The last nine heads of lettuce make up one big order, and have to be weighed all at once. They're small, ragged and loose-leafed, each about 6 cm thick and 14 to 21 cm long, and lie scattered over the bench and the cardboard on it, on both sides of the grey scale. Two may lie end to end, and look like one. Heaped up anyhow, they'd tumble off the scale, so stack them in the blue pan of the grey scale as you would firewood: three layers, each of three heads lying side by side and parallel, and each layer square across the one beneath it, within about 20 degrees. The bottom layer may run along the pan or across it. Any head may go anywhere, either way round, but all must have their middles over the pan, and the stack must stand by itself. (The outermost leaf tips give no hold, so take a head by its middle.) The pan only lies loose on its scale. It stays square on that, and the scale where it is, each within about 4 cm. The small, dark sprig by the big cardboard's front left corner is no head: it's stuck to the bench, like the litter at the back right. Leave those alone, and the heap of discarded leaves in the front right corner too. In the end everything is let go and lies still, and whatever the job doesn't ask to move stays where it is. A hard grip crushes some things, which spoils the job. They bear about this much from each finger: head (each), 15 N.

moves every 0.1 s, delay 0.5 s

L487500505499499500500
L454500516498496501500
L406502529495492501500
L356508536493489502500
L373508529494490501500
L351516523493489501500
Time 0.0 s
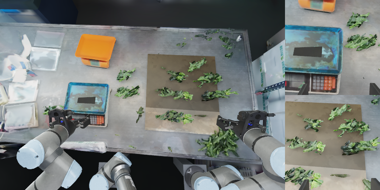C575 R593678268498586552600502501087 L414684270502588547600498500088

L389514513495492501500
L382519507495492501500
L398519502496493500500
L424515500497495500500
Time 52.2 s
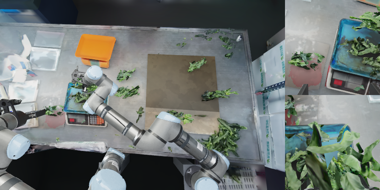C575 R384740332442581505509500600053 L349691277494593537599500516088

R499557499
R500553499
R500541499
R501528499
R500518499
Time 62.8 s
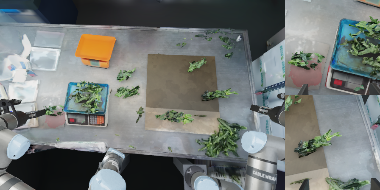C575 R642690279510593536596500473087 L349691277494593537599500516088

L561548568491538505500
L584561583489548507500
L572551567491540505500
L590560572490546507500
L610569573489551508500
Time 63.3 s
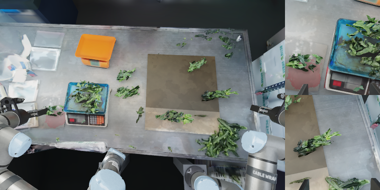C575 R642691279510593536596500473087 L352694282496593535600501508088

L592556557492542506500
L614566558491549507500
L586549540493536505500
L608560540492543507500
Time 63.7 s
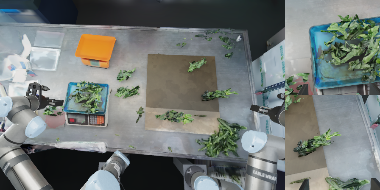C575 R642691279510593536596500473087 L369707300504596527596504473088

L627570536492549508500
L606558527494540507500
L620564521493544508500
L588546513495532506500
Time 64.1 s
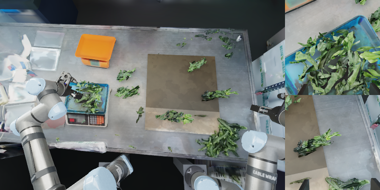C575 R642691279510593536596500473087 L393722316507598517578505438088

L598551508495535506500
L599552502495535506500
L597550498495534506500
L580542496496528505500
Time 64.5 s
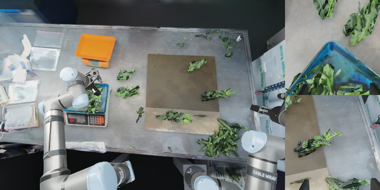C575 R642691279510593536596500473087 L419736325506599509551504414088

L555529496497519503500
L533517497499511502500
L517509499499506501500
L509504500
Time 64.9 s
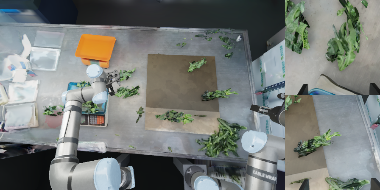C575 R642691279510593536596500473087 L439747327503600503528502404088

L504502500
L502501500
hold
hold
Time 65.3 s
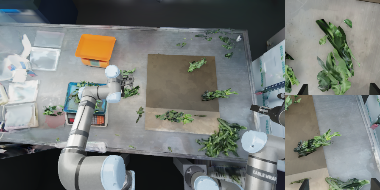C575 R642691279510593536596500473087 L454755327501600500510500400088

hold
hold
hold
L504516502
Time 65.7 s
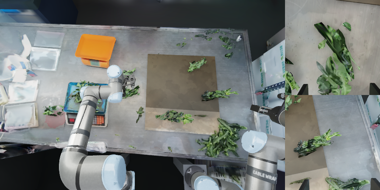C575 R642691279510593536596500473087 L456756327500600500508500400088

L513550504500498500500
L522583504
L524592501
L520574500
L513550498
L507528498
L504514499
L502507499
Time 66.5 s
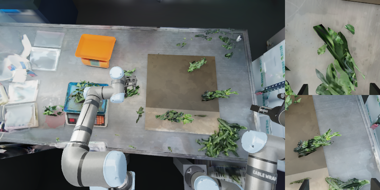C575 R642691279510593536596500473087 L459765328500600499509499400088

L501503500
hold
hold
hold
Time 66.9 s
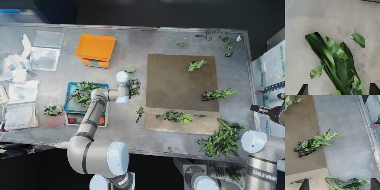C575 R642691279510593536596500473087 L462780328500600499509499400088

hold
hold
L500500500500499500466
L500501500500499500466
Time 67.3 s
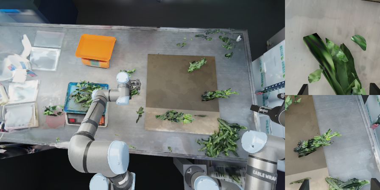C575 R642691279510593536596500473087 L463781328500600499509499400088

L500502500500499500466
L500503500
L500504500500500500482
L500504500
L500503500
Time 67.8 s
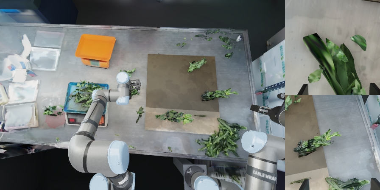C575 R642691279510593536596500473087 L463781328500600499510499400087

L500502500
hold
hold
L500483501
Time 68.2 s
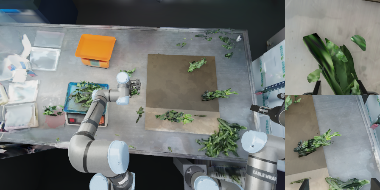C575 R642691279510593536596500473087 L463781328500600500510500401054

L500442503
L500400501
L500386500
L500407498
L500436497
L500463498
L500480499
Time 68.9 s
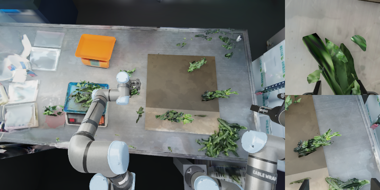C575 R642691279510593536596500473087 L463775328500600499510499401053

L500489500
L500493500
L500495500
L500497500
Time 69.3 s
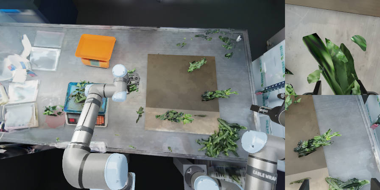C575 R642691279510593536596500473087 L463755328500600499510499401053

hold
hold
hold
L500502500
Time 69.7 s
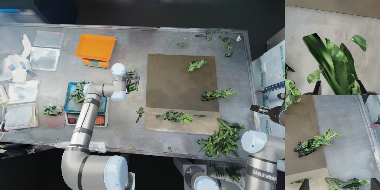C575 R642691279510593536596500473087 L463752328500600499510499401053

L500502501
L500502501
hold
hold
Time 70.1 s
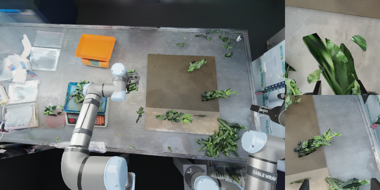C575 R642691279510593536596500473087 L463752328500600500510500401053

hold
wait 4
L496498500501498500500
L486493500500492500500
L471487500500484500500
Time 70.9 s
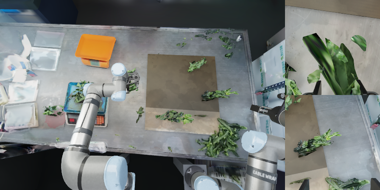C575 R642691279510593536596500473087 L463752328500600499510499401053

L453479498500473500500
L436471496500463500500
L421465492500454500500
L410460488500447500500
L402456482500442500500
L400455477500438500500
L401455472500438500500
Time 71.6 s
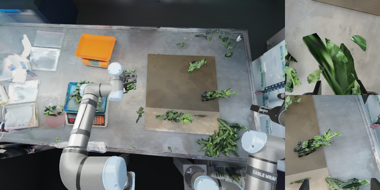C575 R642691279510593536596500473087 L455749328500600500525500403053

L406457468500439500500
L414461466500443500500
L426465466500449500500
L440472470500458500500
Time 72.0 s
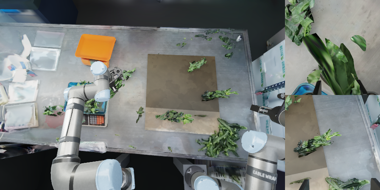C575 R642691279510593536596500473087 L434739324500600500565500424053

L456479476500469500500
L472487484500480500500
L484492490500488500500
L492496494500494500500
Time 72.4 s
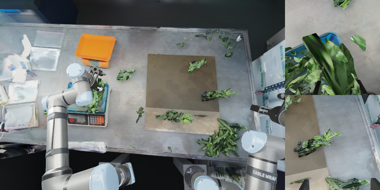C575 R642691279510593536596500473087 L414730318500600500591500459053

L496498496500497500500
L498499497
L499499498
hold
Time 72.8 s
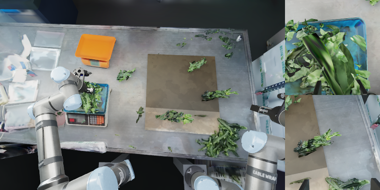C575 R642691279510593536596500473087 L403725311500600500599500486053

hold
hold
L500521501
L500558501
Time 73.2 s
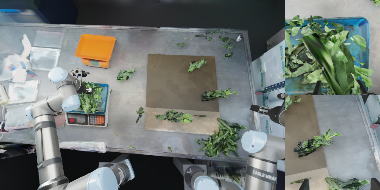C575 R642691279510593536596500473087 L401724310500600500600500490053

L500577501
L500569500
L500550500
L500529500
L500515500
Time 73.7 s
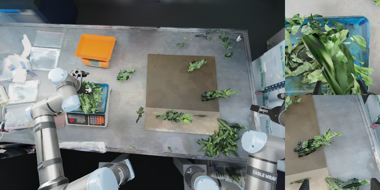C575 R642691279510593536596500473087 L401726310500600500600500490053

L500508501
L500504501
L500502501
hold
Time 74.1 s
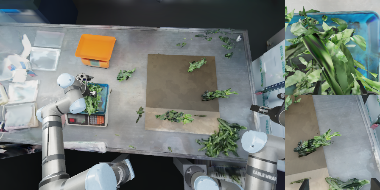C575 R642691279510593536596500473087 L401741310500600500600500491053

hold
hold
L501502500
L501505500
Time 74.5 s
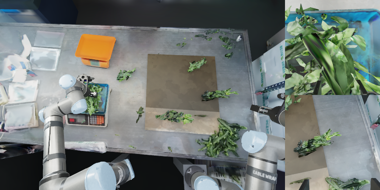C575 R642691279510593536596500473087 L401744310500600500600500490053

L500505500500500500509
L501505500500500500509
L501503500500500500509
L501502500500500500509
L501495500
L500488499
L500482499
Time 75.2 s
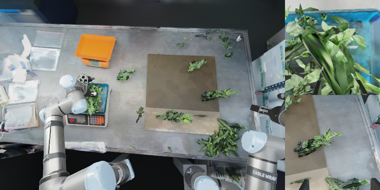C575 R642691279510593536596500473087 L401745310500600500600500490053

L500477500
L500474500
L500474500
L500473500
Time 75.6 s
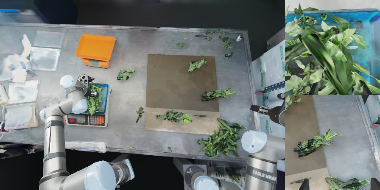C575 R642691279510593536596500473087 L401745310500600500600500490062

L500477500
L500476500500500500525
L500476500500500500525
L500478499500500500525
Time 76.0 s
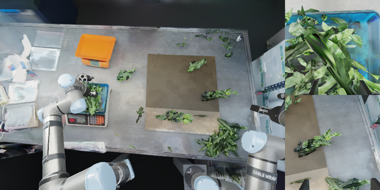C575 R642691279510593536596500473087 L401741310500600500600500490062

L500483499500500500525
L500488499500500500509
L500492500
L500495500
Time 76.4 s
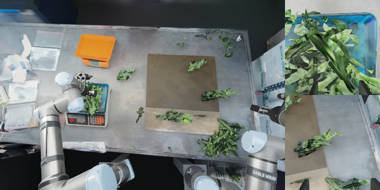C575 R642691279510593536596500473087 L401735310500600500600500490062

L500497500
L500497500
L500498500
hold
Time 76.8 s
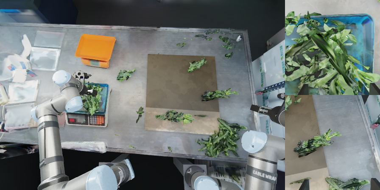C575 R642691279510593536596500473087 L401731310500600500600500490087

hold
hold
L506501505501502500500
L524502521502506499500
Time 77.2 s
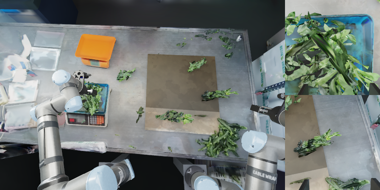C575 R642691279510593536596500473087 L401731310500600500600500490087

L553504545505514498500
L592507570508523496500
L583507562507521496500
L620511575509528495500
L595509555506522496500
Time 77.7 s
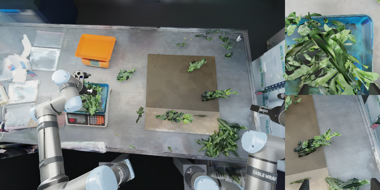C575 R642691279510593536596500473087 L402730311500600500599500490087

L639514565508530494500
L611512548506523495500
L662519553509532493500
L629516538507525494500
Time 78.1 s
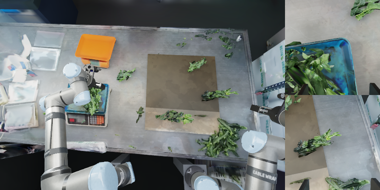C575 R642691279510593536596500473087 L417731324503600505597499476087

L599513526505519495500
L645519522507527493500
L616516514505521495500
L681525506507532492500
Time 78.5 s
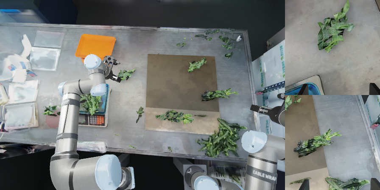C575 R642691279510593536596500473087 L448733341509599511588497453087

L647521501506526493500
L613517498504520495500
L655524482506527493500
L621519483504521494500
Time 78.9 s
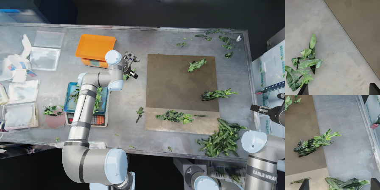C575 R642691279510593536596500473087 L478737350516598514577496436087

L677529459506530491500
L641524463504524493500
L607519469503518495500
L635525448504524493500
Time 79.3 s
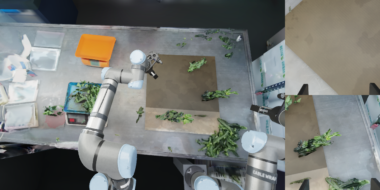C575 R642691279510593536596500473087 L512741352524596514562496421087

L604520458503518494500
L639528432504525492500
L608523444503520494500
L623526427503523493500
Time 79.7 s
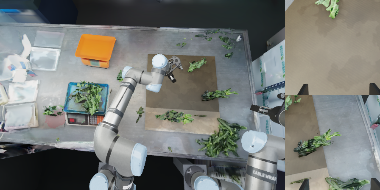C575 R642691279510593536596500473087 L544746347532594513545497411087

L591521443502517495500
L591521437502517495500
L574518446501514495500
L553514460501511497500
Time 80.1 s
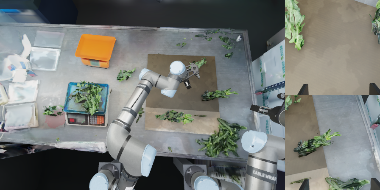C575 R642691279510593536596500473087 L573750337539592510529498404087

L534511473501507498500
L518507485500504499500
L509505492
L505504496
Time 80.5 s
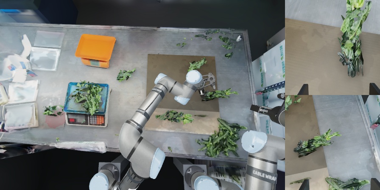C575 R642691279510593536596500473087 L601756322545589505512499401087

L503504498
L501504499
L500503500
hold
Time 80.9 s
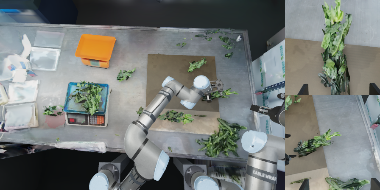C575 R642691279510593536596500473087 L609757316547588503506500400087

hold
hold
hold
hold
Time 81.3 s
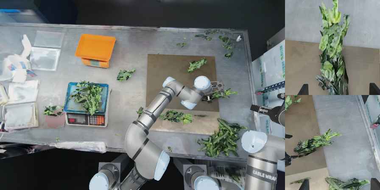C575 R642691279510593536596500473087 L610758315547588502506499400087

L510512501
L534540502
L555569500
L561577497
L549563496
L532543496
L518524497
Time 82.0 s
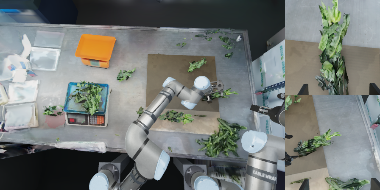C575 R642691279510593536596500473087 L610759315547588502506499400087

L509512498
L505506498
L503502499
L501501499
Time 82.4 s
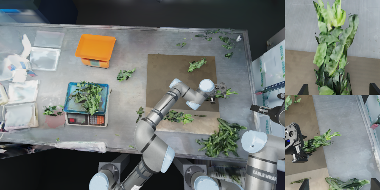C575 R642691279510593536596500473087 L624777316547588502506499400087

hold
hold
hold
L499500500500500500470
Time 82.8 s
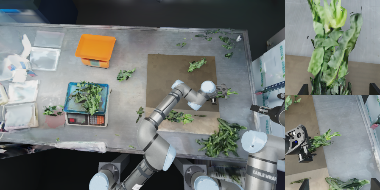C575 R642691279510593536596500473087 L626780316547588502506499400087

L499501500500500500470
L500501500500500500470
L500502500
L500501500500500500487
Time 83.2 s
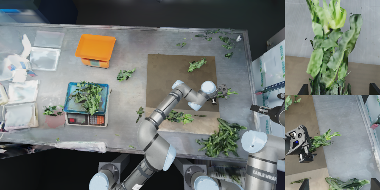C575 R642691279510593536596500473087 L626780316547588502506500400087

L500502500
L500502500
hold
hold
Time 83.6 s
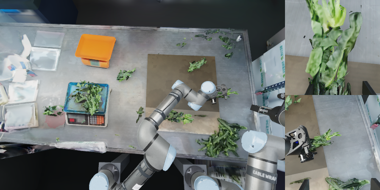C575 R642691279510593536596500473087 L626780315547588502506499400058

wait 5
L500486500
L500457500
L500441500
L500443501
L500455501
L500472500
L500483500
L500489501
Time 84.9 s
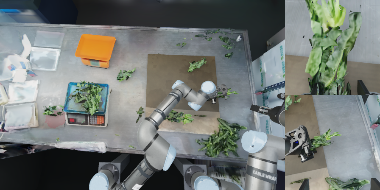C575 R642691279510593536596500473087 L626779315546589502506499400058

L500491501
L500493501
L500495501
L500498500
